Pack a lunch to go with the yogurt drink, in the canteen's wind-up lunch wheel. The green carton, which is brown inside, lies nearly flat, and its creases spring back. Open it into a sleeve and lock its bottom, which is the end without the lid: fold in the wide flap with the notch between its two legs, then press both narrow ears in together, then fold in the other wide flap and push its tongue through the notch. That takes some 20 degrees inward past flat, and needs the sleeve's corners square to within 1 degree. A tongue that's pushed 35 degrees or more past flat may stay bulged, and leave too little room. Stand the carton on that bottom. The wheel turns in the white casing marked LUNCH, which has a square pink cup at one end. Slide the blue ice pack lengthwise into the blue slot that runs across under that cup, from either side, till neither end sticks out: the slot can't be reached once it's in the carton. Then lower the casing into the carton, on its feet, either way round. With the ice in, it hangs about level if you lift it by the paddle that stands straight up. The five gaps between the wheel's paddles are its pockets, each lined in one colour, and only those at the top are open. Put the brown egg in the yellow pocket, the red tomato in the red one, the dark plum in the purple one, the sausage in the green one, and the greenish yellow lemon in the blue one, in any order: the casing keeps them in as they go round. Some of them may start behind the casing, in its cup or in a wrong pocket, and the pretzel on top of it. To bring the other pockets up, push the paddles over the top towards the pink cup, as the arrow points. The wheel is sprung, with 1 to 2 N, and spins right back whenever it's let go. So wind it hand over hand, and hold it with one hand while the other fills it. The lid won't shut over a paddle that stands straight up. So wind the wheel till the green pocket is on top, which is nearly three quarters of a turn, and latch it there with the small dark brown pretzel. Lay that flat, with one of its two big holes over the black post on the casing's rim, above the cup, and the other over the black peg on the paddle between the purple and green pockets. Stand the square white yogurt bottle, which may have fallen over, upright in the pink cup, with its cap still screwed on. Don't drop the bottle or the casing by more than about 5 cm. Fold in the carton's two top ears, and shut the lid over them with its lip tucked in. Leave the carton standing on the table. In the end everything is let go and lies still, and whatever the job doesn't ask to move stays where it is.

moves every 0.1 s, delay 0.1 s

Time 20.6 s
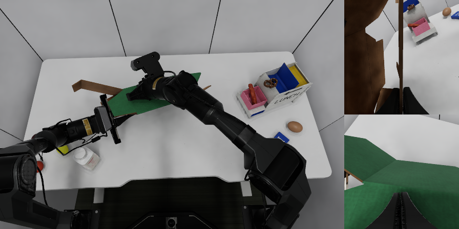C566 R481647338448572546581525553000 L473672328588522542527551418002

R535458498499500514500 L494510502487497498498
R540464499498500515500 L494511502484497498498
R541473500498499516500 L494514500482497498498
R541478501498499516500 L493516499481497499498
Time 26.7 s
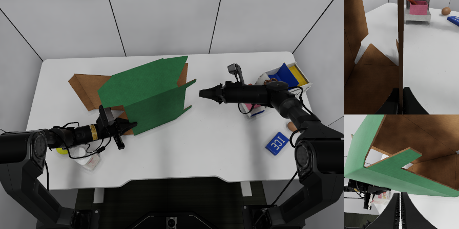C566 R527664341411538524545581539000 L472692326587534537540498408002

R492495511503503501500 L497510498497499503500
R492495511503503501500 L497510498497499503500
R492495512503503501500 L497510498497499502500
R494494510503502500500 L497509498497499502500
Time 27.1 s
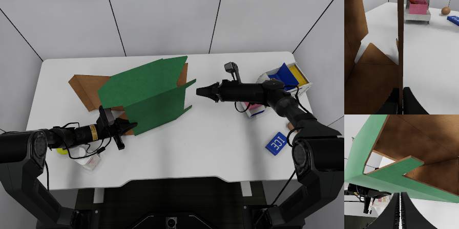C566 R525665343411537525545581539000 L472692326587534536540497408002

R497494508503502500500 L497509498497499503500
R499494507503502500500 L497508498497499503500
R499495506 L497508498497499503500
R499495506 L497508498497499503500
R499495506 L497508498498499503500
R499495506 L497508498498499503500
R499495506 L497508498497499503500
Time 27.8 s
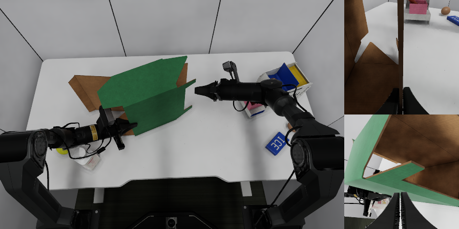C566 R524664344411537526545580539000 L472692326587534536540497408002

R499495505 L497508498497499503500
R500497503 L497508498497499503500
R500498501 L497508498498499503500
L497508498498499503500
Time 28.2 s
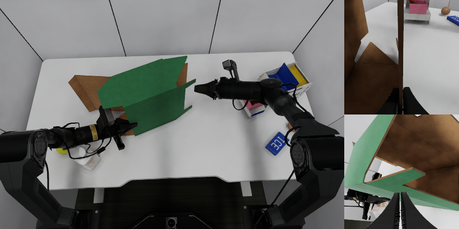C566 R524664345411537528545580540000 L472692326587534536540497408002

L497508498498499503500
L497508498497499503500
L497508498497499503500
L497508498497499503500
L497508498498499503500
L497508498498499503500
L497508498497499503500
L497508498497499503500
L497508498497499503500
L497508498498499503500
L497508498498499503500
L497508498497499503500
L497508498497499503500
L497508498497499503500
R500499500500500500490 L497508498498499503490
L497508498498499503497
L497508498497499503498
L497508498497499503498
L497508498497499503498
R493505508498498500500 L497508498498499503498
R486509517496497499500 L497508498498499503498
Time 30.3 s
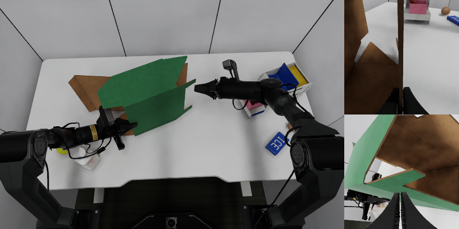C566 R523663346411536528545579541000 L472692326587534536540497408002

R479511525495497499500 L497508498498499503498
R476512528495498499500 L497508498497499503498
R473510527497499499500 L497508498498499503498
R471510524497500498500 L497508497499500503498
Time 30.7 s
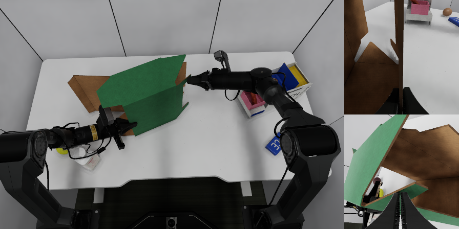C566 R515663355410536525544581540000 L472692326586534537542494409002

R469509515 L498508496500501504498
R467510507 L498508495500502504498
R467510498 L499508495501502504498
R465510492 L499508495501502504498
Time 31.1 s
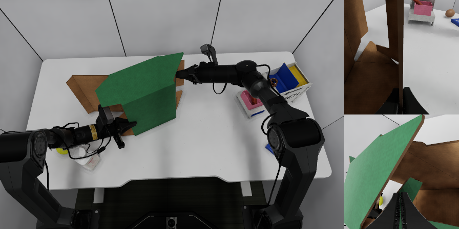C566 R506664359411538526545580539000 L471692327586534539543493410002

R489513490 L499508495501503504498
R512516489 L500508494501503504498
R529518487497498500500 L500508494501503504498
R525513489498498501500 L499508495500502504498
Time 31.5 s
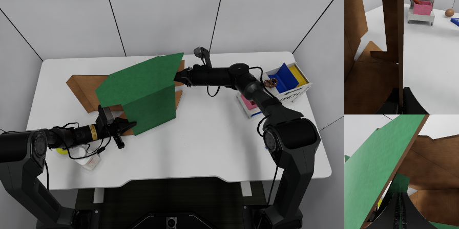C566 R506667357411539525546580538000 L471692327586534538542495409002

R527516494 L499508496499501504498
R527523495 L499508496499501503498
R529529494 L499508496499501503498
R526537495 L499497496499501504498
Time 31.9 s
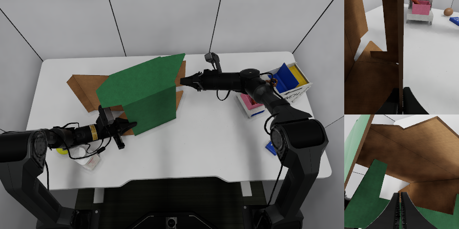C566 R515672356411538526546580540000 L471692326586534538541496409002

R522544495 L499486496499501504498
R519547495498498500500 L498478496499501503498
R512549495 L498472498
R507550495 L497470500
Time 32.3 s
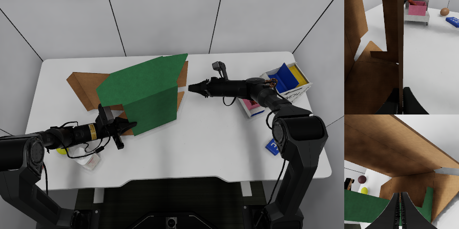C566 R521685356412539526546579540000 L472687325587535535539495408002

R503550495497499501500 L497468502501499503498
R502536494497499502500 L497478503501499503498
R502521495 L497476503502499503498
R502509495 L497474503502499503498
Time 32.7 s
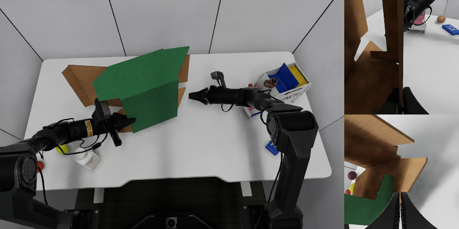C566 R522696356411539525546579540000 L472678324587535535539496408002

R502505495 L497472504502499502498
R502505495 L497480504
R502505494 L496483504
R502505494 L496484503501498502498
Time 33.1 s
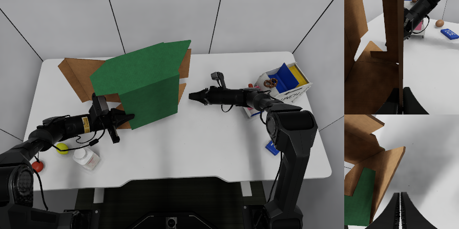C566 R522696356411539525546579540000 L472671325587536535538497408002

R502505494 L497483503501498502498
R502505494 L497484504502498502498
R501505494 L497486504502498502498
R501505495 L496487504502498502498
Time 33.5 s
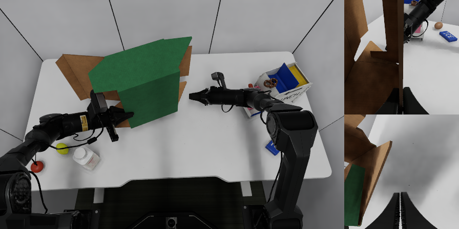C566 R522696356411538525545580539000 L472667324587536535538497408002

R500504497 L496488505502498502498
R501503498 L496488505502498502498
R500503498 L497489505
R500503498 L497492504
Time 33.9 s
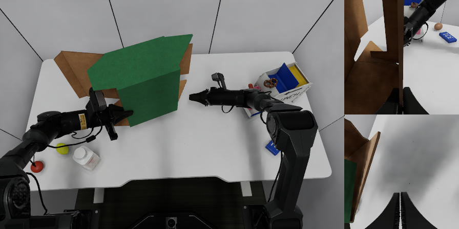C566 R522697355411538524545580539000 L472664325586536534538498407002

R500503498 L497494504
R500503498 L496495504
R500503498 L496495505
R500502498 L496495505
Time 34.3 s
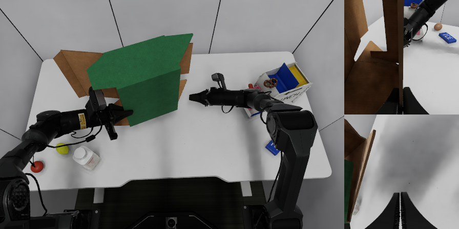C566 R522697355411538524545581539000 L472664324587537534538498407002

L496495505
L496496505
L496496505
L497497504
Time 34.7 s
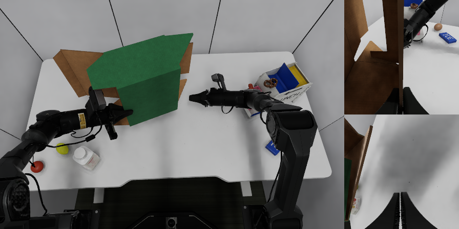C566 R522697355411538524545581538000 L472663325586537534538498407002

L497497504
L497497504
L497498504
L497498504
L497498504
L496498504
L497498504
L497498504
L497499504
L497499504
L497499504
L497499504
L497499504
L497499504
L497499504
L497499503
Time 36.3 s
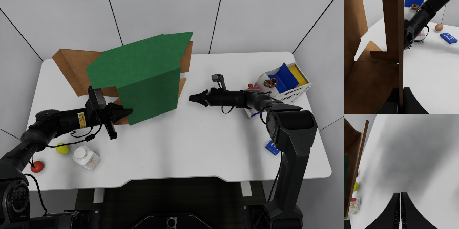C566 R522697355411538524545581538000 L472663325586537536539499408002

L498500502
hold
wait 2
R489502509
R477505519500501500500
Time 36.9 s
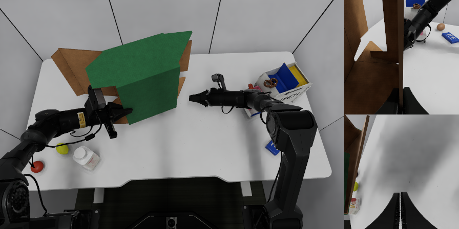C566 R522698355411538524545581538000 L472663325586537536539499408002

R476504521
R473505525
R473507530
R478506528
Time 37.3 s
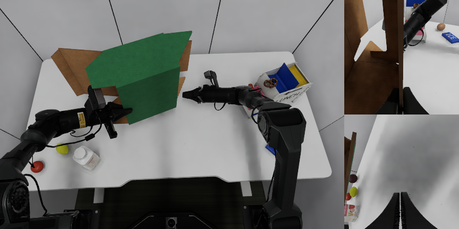C566 R514700362410537524544582538000 L472663325586537536539499408002

R488489517
R497472508
R500467505
R499458503503501498500
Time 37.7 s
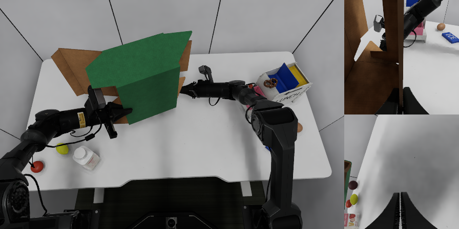C566 R511696365410537524544583535000 L472663325586537536539499408002

R497454502503501498500
R497462501502501498500
R492464498
R486462496502500498500
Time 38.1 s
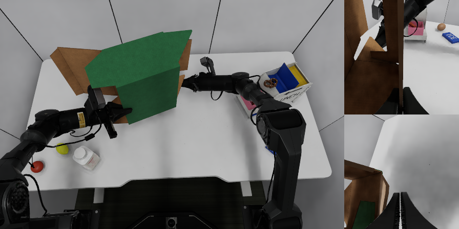C566 R511685365411538525544583535000 L472662326585537536539500408002

R479463493503500498500
R475466492504500499500
R481476495504500499500
R487482496
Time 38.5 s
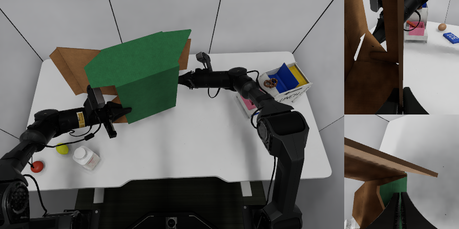C566 R506678363411539525546581536000 L471662326585537537540500408002

R495500499 L501517499
R499516500 L501531499499501499498
R501527501 L501542499
R503533503 L501547499
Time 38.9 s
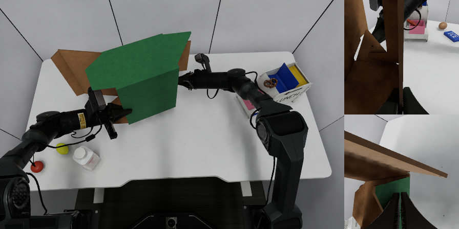C566 R506684364412540526547581536000 L471668326586536537539501408002

R505534504 L500546499499500499498
R506533504 L500543499
R506532504 L500534500
R505528504 L500523500
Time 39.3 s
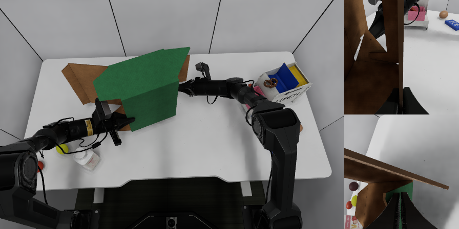C566 R508696364411539525546581537000 L471684325586538536539499408002

R505524504 L500515500
R504519505 L501510499501500497498
R503513505 L501508499501500497498
R503509505 L501505499501500497498
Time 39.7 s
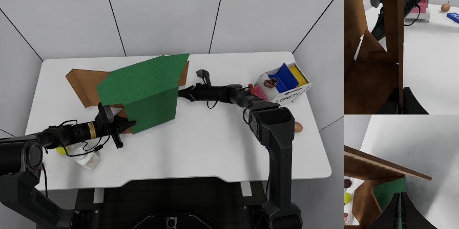C566 R510705364411539524546581536000 L471689326585538536539499408002

R501502505 L501505499
R500498505 L501505498
R499496505 L501506498
R499495505 L501506498
